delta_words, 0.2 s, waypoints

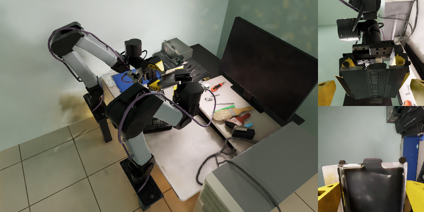R 72 573 683, -24 1 97, -2 100 -2, 82. L 4 569 687, 69 2 -73, 0 100 2, 94. Camera 787, -1 73 68, 100 1 0

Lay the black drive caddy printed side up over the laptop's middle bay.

R close 17 L right 1 down 2 near 7 ccw 1 open 1
